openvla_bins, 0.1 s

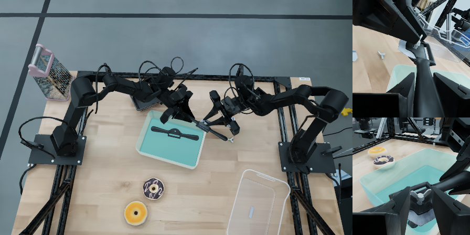R 119 16 984, -88 48 0, -44 -81 38, 21. L 57 6 1011, 75 66 -7, -52 52 -68, 18. Camera 1029, 1 -41 -91

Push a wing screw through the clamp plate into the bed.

128 128 128 128 128 128 45 128 128 128 128 128 128 0
